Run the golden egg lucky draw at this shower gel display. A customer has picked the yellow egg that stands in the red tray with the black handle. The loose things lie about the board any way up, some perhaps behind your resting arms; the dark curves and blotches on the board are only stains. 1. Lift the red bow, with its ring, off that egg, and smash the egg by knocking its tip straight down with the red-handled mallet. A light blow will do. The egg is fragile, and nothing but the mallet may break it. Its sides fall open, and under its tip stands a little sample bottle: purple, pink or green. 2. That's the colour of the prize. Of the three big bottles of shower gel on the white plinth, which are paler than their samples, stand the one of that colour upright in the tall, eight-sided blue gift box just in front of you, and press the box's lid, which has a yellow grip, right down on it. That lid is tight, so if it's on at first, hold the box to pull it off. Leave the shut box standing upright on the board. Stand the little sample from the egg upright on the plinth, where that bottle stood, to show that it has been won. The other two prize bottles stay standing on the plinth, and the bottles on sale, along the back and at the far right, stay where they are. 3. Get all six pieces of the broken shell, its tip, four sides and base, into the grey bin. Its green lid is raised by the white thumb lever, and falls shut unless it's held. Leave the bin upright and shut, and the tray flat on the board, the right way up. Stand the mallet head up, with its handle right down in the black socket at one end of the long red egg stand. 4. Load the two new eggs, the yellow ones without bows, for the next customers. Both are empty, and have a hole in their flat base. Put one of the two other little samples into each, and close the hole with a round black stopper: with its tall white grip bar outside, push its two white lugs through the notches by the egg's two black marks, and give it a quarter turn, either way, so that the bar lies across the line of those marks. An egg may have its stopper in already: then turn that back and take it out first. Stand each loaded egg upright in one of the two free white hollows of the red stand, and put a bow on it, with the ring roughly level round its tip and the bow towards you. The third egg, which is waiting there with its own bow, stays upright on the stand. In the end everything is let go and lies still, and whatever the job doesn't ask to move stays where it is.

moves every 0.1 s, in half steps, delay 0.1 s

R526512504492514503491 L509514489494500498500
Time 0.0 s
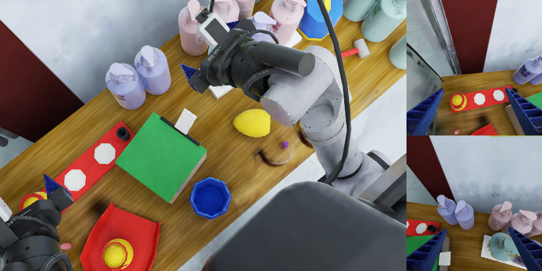C578 R498699338439560552563498577104e575692265 L416696264455557569583498556104e479693177

R554524508486530507491 L517528480491502495500
R569532510483536507485e538500475 L524536476490502494494e483494456
R567530508482536508490e547496486 L524536476488502492494e472490447
R567532508483534507486 L525534477488504495494
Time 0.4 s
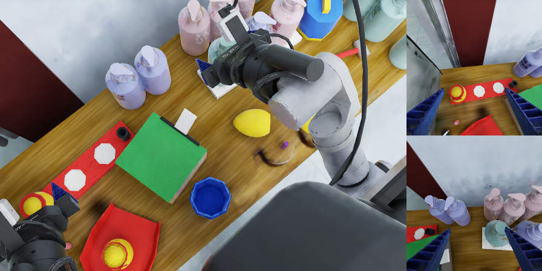C578 R506703340446562556576507565092e578692261 L418701260457562566583498556102e478693173

R566532510483534507490 L524534476488504495500
R566532510483536507486e527496484 L524536476487502494495e486490464
R565534511485538505491e535494493 L524536476488502492500e479488463
R563538513486534504488 L524536476490504494495
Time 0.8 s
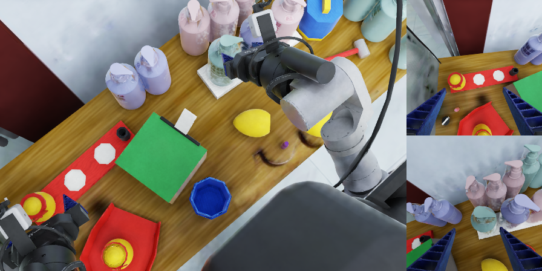C578 R521711342459568561590520538073e583692257 L423708255461570560584499555094e476691166

R559542512485534505491 L525536474490504494500
R562544514486538504489 L524536476487504494500
R558546513486538504493e523494507 L524536476487502494500e493492481
R556548515485538502490e532494518 L524536476488502492495e493492478
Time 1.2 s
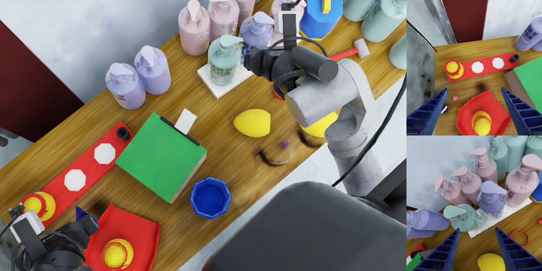C578 R533719345473573563596526511059e584692254 L428715250466576555585500553091e476690161

R556548515486534501493 L525536474488502492495
R555548513485536502490 L525536474488502492495
R556548515485538502493e508498518 L522538474487502494500
R555548516486538504490e519494527 L521538473487502494500
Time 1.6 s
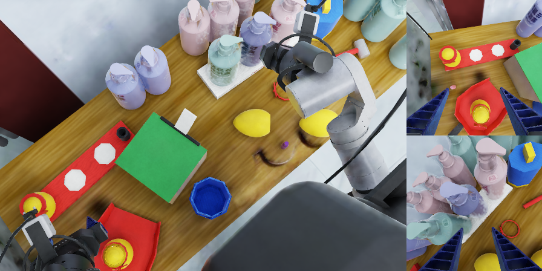C578 R545728348488579560594528482047e586691257 L433722245470582549585500552085e476689158

R555548516486536501493 L522536474488502495500
R553548515485536502492 L524536473490502494500
R553548515486538504495e508494531 L524538473488504492500e496492483
R553550512486538504494e515492534 L524538473487504494494e492492485
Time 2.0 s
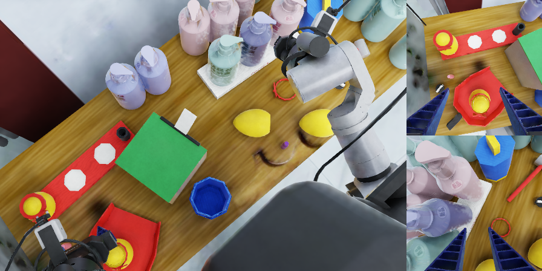C578 R556738351501584554585527455037e587691262 L437729240475586543586500551084e477689156

R555550513485534502500 L524536473487502494494
R549552514483536504500 L525536474488502492500
R552552514483538504500 L522536474488502492500
R550552512486538504500e503490542 L524538473487502494500
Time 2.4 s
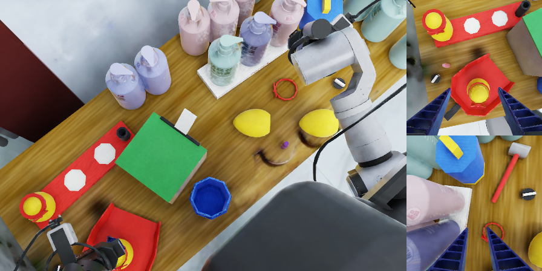C578 R566748354512590542569523431033e587690268 L441736235479591536587500549079e477688154

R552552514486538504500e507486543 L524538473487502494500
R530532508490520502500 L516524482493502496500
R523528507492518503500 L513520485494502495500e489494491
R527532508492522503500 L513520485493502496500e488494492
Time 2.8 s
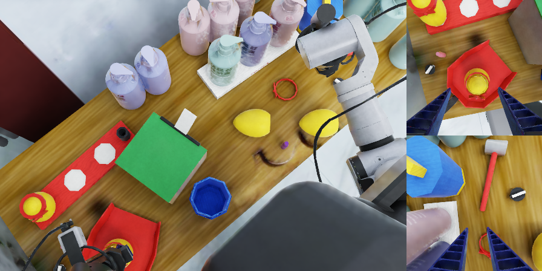C578 R574757356517593531552518417033e587688275 L445742231483594530588500548079e478688153

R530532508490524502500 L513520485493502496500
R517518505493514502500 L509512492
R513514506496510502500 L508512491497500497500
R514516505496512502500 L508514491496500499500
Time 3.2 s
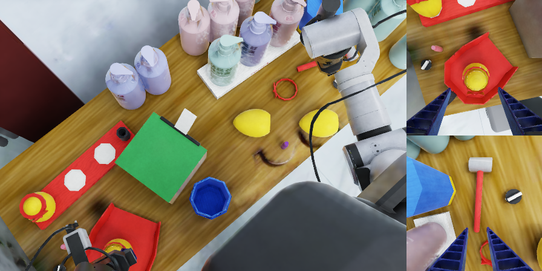C578 R578762357520595524541514410033e585687280 L447745229486595527588500547079e477687152

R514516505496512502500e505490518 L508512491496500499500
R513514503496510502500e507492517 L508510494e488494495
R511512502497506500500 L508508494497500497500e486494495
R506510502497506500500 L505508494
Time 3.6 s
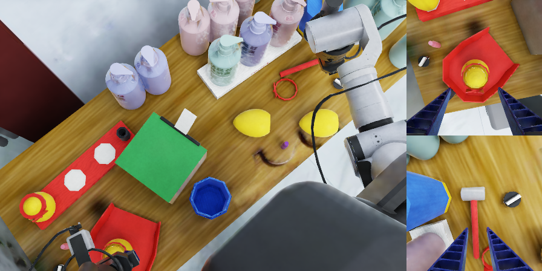C578 R581765358520596520534512407033e585686283 L449747227486596525588500548079e476686151

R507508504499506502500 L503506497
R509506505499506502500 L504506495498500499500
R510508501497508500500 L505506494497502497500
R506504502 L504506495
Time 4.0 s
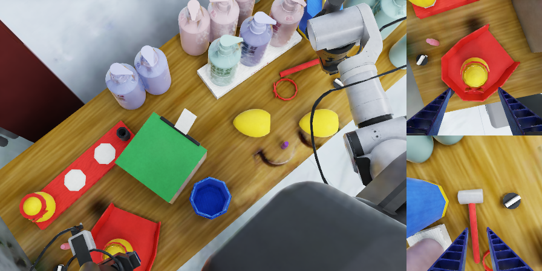C578 R582767358521596518530511405033e585685285 L449749227487596524588500547079e476686151

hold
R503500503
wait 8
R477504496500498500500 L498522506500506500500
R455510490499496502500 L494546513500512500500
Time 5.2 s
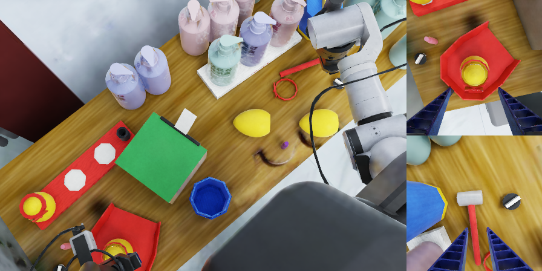C578 R583767358521596517528511405033e584685285 L449750227488596524589500546079e475686151

R435516483499492502500 L494554510497506500500
R439514484500492500500 L495552509
R437514484500494503500 L499530507
R440514487500494503500 L500510500
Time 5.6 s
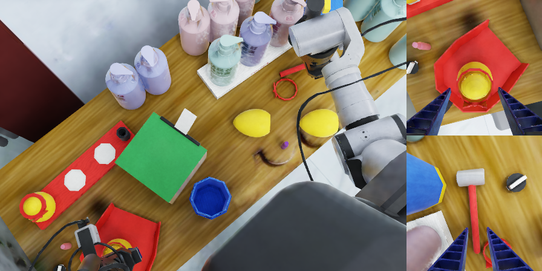C578 R572770356520596517532510406033e579686284 L448759229489597523591500542079e475687153

R457522491
R473532495
R493542499
R500548500
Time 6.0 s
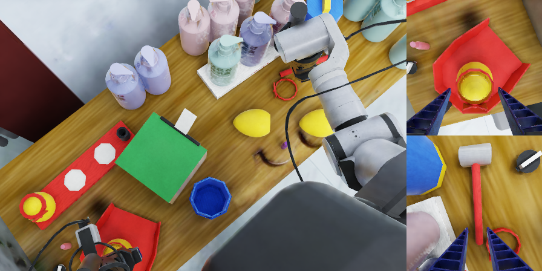C578 R565775355519596519534511407033e575686285 L448760229489597523591500542079e475687154

R506528500498498499495 L499500502502500501495
R501508498498498499495 L502500501502500501495
R498500499500498500492 L503500500500500500492
R498500499500500500492 L503500500500500497492
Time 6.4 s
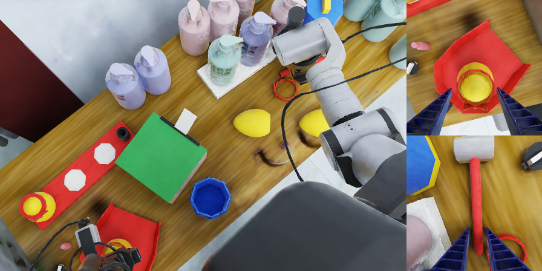C578 R566779355519597518534511407029e574685287 L448760229488597523591501542075e475687154

R498502499500500500492 L500500500501500498492
R497502497500500500492 L498500499500500500492
R497500497500498500492 L500500497499500502492
R497500497500498500492e507498504 L498500496499500502492
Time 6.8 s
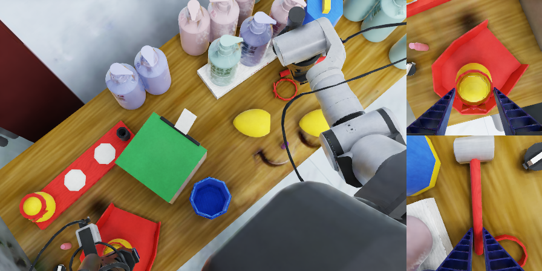C578 R566779356519596518534511407016e574685287 L448760229489596524591500542063e475687154

R498502496498500499494 L501500498500500500492
R498502496498500499495 L501500498498500499495
R498502496499500502495 L500500500498500499495
R498464496499498502506 L500460500500500500506
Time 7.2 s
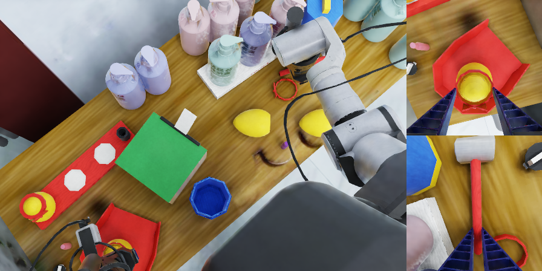C578 R566779356519596518534511407015e575685287 L448760229489597524591500542061e475687154

R498426496 L500420497
R496444505 L496440502
R496482505 L495478503
hold
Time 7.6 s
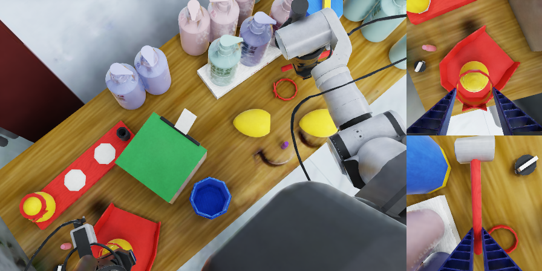C578 R566770356519596518535511407015e578686285 L448750229489596524591500542061e473686153

hold
hold
R489482477499488504490 L483498520500494500490
R476464455496474510490 L466496539503490500490
R476470460498478509490 L470496537504492501490
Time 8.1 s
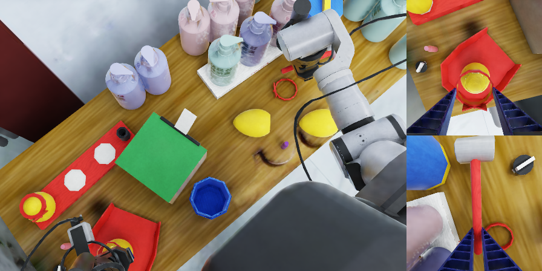C578 R564768352516597518540511409014e580687283 L446750231488596524590500544061e472687156

R479468463499478510490 L471498533504492501490
R473462452498470511490 L466498542504490501490
R479470460498478509490 L468498536503492500490
R476470460499478510490e540496482 L469506532501492498490
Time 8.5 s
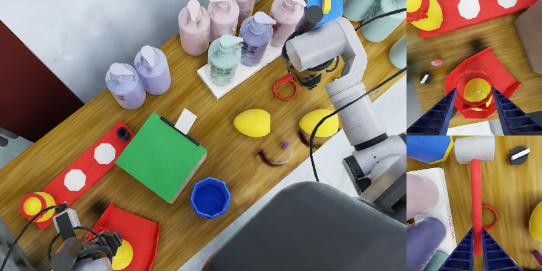C578 R560761344505598518555512417014e586688275 L440749239486596526587499549061e469688163

R473462452498470511490e550492480 L467512535501490498490
R485468463499476507490 L474508530500492500490
R479468463498478509490 L470518525498494499490e478496528
R473462452498472511490 L465528525498492499490e475494534
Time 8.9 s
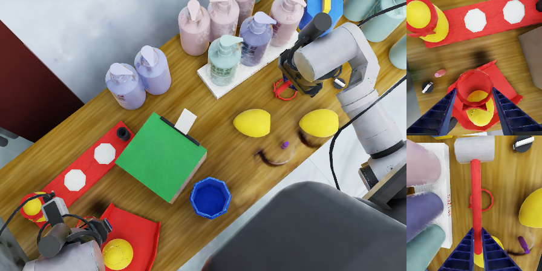C578 R555754336495598517567516428014e593687272 L434751245486596525584498554061e466689170

R481468464499478510490e535488493 L473524519497494500490
R481470464498476509490e538484499 L474532517496496499490
R472464456498468511490 L469544520495494496490
R475472465498478509490 L475532513495494496490
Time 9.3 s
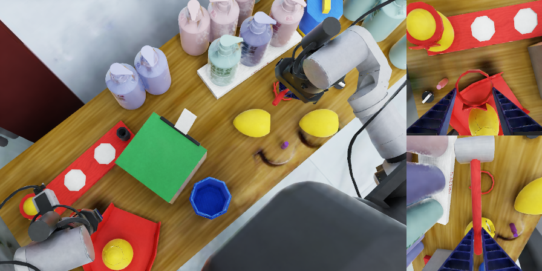C578 R551748329486598514576519438014e599686270 L428756249485596523582499557061e462688175

R477474466498478509490 L474534514495494496490
R466466457497468513490e535480509 L466546521495494496490
R477476472499478510490e536478513 L475534513494496498490
R478478473499478510490 L492536503500490503490
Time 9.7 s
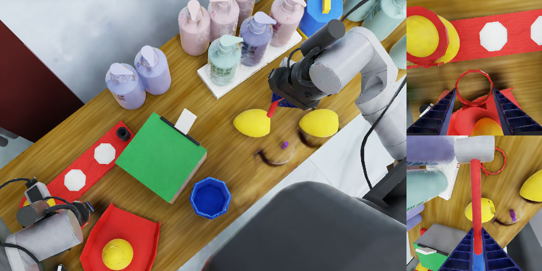C578 R545741320475597507586526456014e603683270 L421764252487597519579499561061e460686184

R462470459495470514490 L499550502506486505490
R453466456495466517490 L512566492506486505490
R452468461495464517490e516480530 L515566489506490505490
R451470462495464517490e514478539 L515550492e507504495
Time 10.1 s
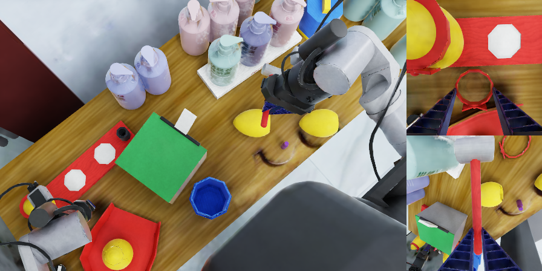C578 R537735312464593498590534474014e606681272 L420774253481596522574500568061e462688185

R450472466497464516490 L507532492e492496503
R447474464495466517490 L498512499499500502514
R445476465495466517490 L501506498497500500512
R448476465494466516490e487488542 L504504498498500499508
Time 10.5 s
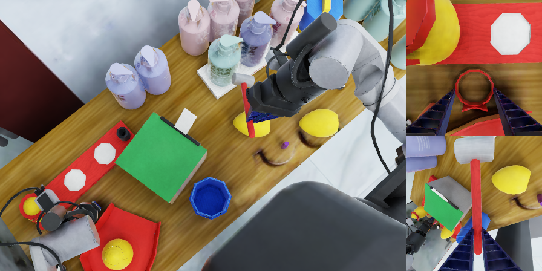C578 R526730305455588485589545496014e605679279 L421779252480595522573500569067e463688185

R448474465493464517490e486486546
R454480470495468517490 L510474495
R456482472495472514490 L515444486e492498458
R464486477496478510490 L511442488e490496460
